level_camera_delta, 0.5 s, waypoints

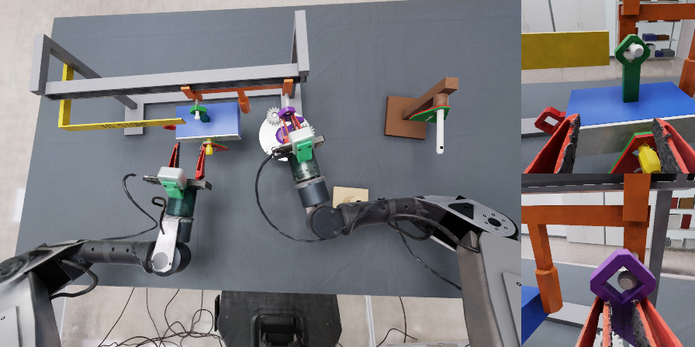R 21 503 196, -29 -4 96, 96 0 29, 12. L -193 520 131, 11 6 99, 99 4 -11, 51. Camera 717, -7 99 15, 100 7 0

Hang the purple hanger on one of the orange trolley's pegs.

R501500508500501500488 L500500500500500500500
